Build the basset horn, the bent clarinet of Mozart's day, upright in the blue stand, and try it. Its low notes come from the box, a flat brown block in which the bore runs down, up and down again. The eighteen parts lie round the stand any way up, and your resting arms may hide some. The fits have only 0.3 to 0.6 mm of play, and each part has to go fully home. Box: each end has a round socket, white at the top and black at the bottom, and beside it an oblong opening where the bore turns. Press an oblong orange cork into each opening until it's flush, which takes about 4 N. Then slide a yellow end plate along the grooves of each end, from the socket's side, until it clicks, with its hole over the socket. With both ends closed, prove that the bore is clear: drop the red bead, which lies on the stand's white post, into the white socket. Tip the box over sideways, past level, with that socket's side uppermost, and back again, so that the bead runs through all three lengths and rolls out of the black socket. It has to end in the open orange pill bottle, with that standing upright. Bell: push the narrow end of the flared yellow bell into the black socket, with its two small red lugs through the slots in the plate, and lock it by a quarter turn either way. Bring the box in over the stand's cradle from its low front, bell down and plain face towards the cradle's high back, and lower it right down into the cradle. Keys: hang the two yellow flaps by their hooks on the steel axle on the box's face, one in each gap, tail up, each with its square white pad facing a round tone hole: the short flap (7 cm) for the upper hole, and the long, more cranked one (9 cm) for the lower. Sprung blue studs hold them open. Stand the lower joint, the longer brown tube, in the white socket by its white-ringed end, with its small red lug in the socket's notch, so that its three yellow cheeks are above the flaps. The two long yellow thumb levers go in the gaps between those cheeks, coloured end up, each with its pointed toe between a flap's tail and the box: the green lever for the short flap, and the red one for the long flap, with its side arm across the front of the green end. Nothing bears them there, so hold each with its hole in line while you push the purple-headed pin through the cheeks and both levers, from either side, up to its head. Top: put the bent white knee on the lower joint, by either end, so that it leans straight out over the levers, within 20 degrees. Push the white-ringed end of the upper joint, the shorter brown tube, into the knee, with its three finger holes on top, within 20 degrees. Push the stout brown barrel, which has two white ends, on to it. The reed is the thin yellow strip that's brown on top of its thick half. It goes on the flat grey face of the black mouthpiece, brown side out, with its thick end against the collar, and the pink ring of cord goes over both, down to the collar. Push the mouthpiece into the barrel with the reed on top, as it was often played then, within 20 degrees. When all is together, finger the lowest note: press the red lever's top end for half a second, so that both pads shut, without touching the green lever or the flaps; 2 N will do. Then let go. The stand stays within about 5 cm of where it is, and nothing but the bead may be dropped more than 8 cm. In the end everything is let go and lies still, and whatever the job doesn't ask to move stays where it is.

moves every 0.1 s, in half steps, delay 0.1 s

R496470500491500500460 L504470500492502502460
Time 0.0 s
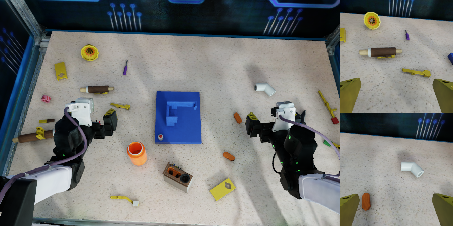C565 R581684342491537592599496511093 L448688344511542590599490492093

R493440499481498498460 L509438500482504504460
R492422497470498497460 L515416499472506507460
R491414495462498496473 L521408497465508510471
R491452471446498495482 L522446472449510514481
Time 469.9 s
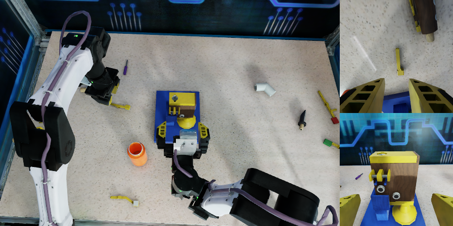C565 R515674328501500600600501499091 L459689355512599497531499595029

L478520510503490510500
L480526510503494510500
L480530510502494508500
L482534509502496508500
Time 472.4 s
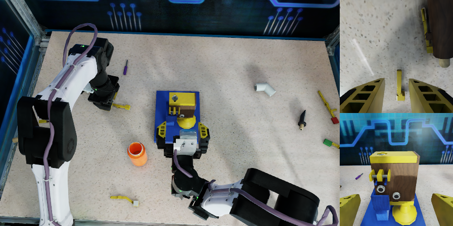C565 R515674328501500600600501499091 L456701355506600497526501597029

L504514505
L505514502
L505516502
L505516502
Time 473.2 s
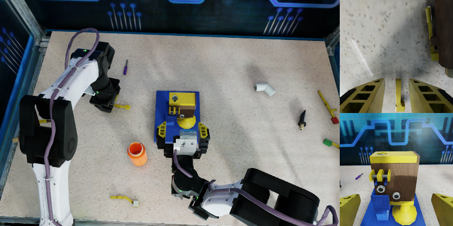C565 R515674328501500600600501499091 L456704356506600498526501597029

L506500499
L506500499
L506500499
L504500500
L503500501500500500471
L502500499500500500471
L502500499500500500491
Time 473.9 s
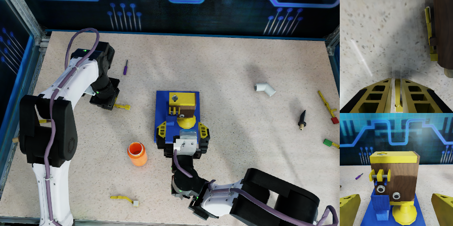C565 R515674328501500600600501499091 L456704356506600498525500597008

L500500500500500500495
L500500500500500500495
L500500500500500500495
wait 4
R506466495496498497500 L502464499
R512430492496496495500 L501430497
R532396489493496490500 L509400487506512504495
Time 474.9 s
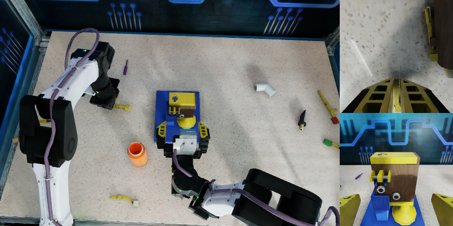C565 R515671327500500600600500500091 L456704356506600498525501597006

R548392488490498485500 L519376475515522508495
R557430486483498475500 L522382463519530513495
R560470491479500466500 L525382459524534513495
R556496493477500462500 L517398461524534513495
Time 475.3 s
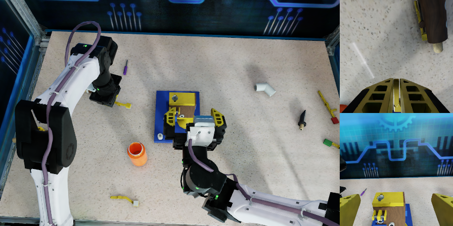C565 R521645325499498600600503501091 L459694353503600502532497595006

R561508493475498461500 L511420468522532514495
R570506493476498463500 L509432478525532515495
R574500493477498467500 L514434487528534513495
R579506493475498467500 L518430496531534514495
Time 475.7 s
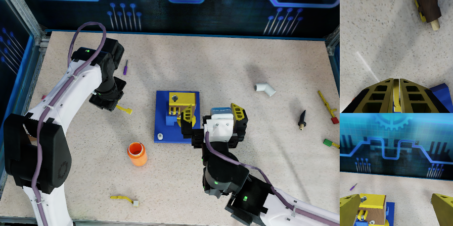C565 R532638324499506600600491501091 L462687347497600507545495589006

R579516493474498464500 L519428502535534512495
R579520493472498465500 L518428505535532512495
R581524492470498466500 L517432503535532512495
R581528492468496466500 L519432507536532514495
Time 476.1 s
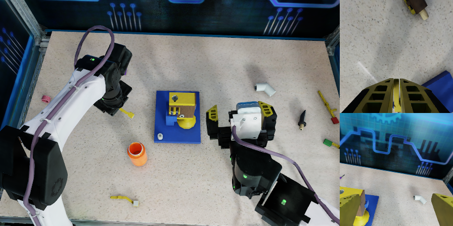C565 R546635322501515599598480502091 L465683344493598517558490581006

R578528491468496466500 L519432507536532514495
R577536490465494468500 L521430507537532513495
R575542490463494469500 L522428509537532513495
R566542490464494475500 L520430510537530511495
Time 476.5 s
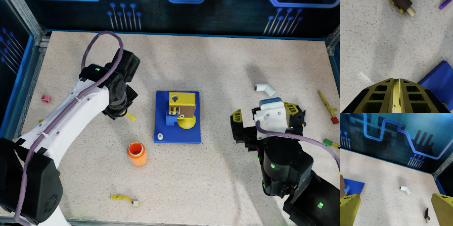C565 R561637321504528596595469505091 L468679342490596527569487571006

R563548488461492479500 L525428510537530513495
R565550487458492482500 L526426508540532514495
R554544487464492486500 L522428509537528513495
R552546484461492492500 L524422508542530513495
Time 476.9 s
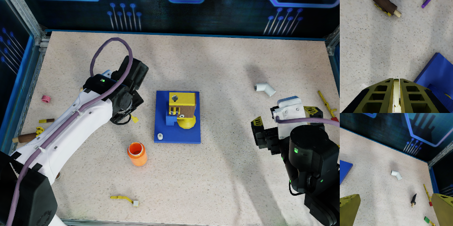C565 R574642320508545589592462511091 L472676340488592538579486559006

R551548482458490496500 L527418509545530514495
R542538486466492499500 L522426509539526512495
R541540478462492505500 L528418508542526513495
R539546470459490511500 L530414508546528513495
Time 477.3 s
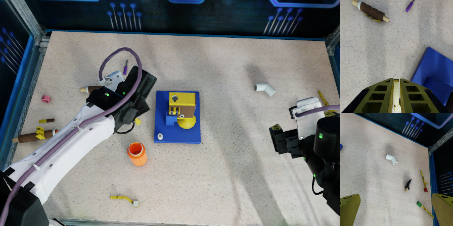C565 R585647317509559580592464516091 L476672339488586550588486546006

R539542461457492521500 L535410499550532516495
R529538455456494528500 L539402497554534516495
R496530451460492537500 L541398498557532517495
R477520451463492542500 L542398500559530516495
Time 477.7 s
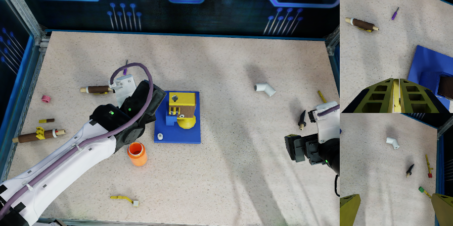C565 R594651311504573568595477519091 L481668336490576564595489529006

R451512463471492536500 L545402496561526515495
R438504477478494528500 L547404495561524515495
R450506489485498519500 L557414495562522513495
R471508494488500512500 L565420497563520512495
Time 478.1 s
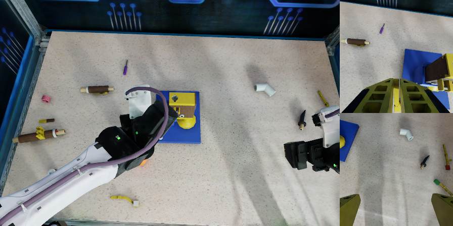C565 R588650306490580560597493524091 L489664332494562579599496511006

R493510499491506509500 L546424504553512503495
R497510504492504506500 L544430508546506498495
R498508505494504505500 L540436510539502494495
R498508505493502503500 L542452504533500495495
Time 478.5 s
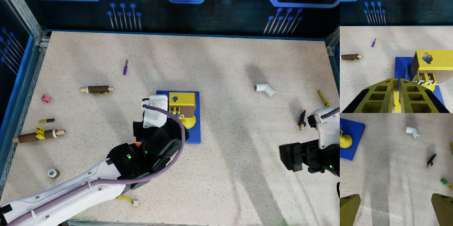C565 R586651305488581558597497524091 L497661331499546589600501501006

R498506505 L544468499528502498495
L529470504523500498495
L522466505520498495495
L519464507516498492495
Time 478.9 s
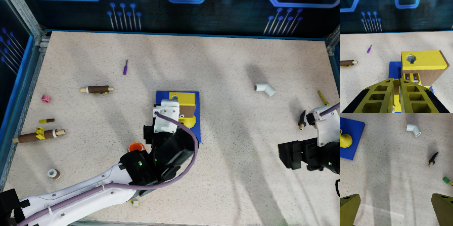C565 R586652306487582556597499523091 L503661330500539592600504499006

L522466505514498493495
L525466506512500492495
L527464505514500491495
L528458507513500489495
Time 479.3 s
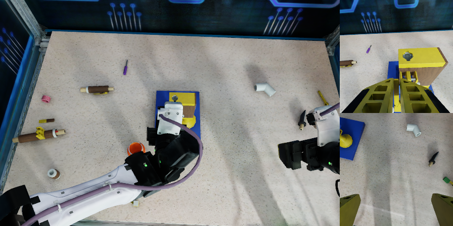C565 R586652306487582556597499523091 L504663330499538592600506499006

L526452508514498487495
L522446509514498487495
L520442510515498486495
L518442509513498485495
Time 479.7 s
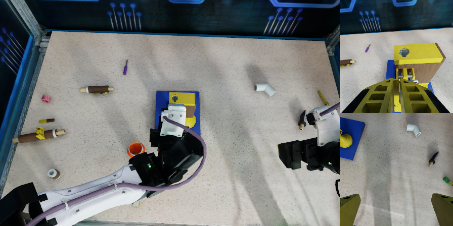C565 R586652306487582556597499523091 L506665329499538592600507498006

L516444510513498485495
L518444509513498485495
L515446508513498485495
L512454507512500488495
